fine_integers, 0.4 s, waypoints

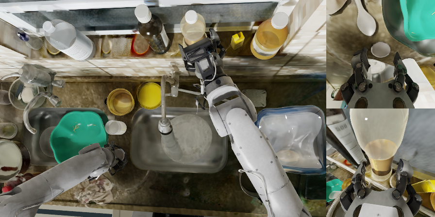R 720 -140 456, 89 41 -20, 42 -91 0, 88. L 362 209 22, 1 -2 -100, 86 50 0, 69. Camera 450 -194 1290, 9 16 -98, 3 -99 -16
71970,-13956,45636,-21908,-4854,-17845,8846,36237,20853,2172,15608,27117,-179,6904

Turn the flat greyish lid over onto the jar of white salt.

64226,-17688,47356,-21799,-4855,-17993,8916,36062,21039,808,15678,27215,-91,7042
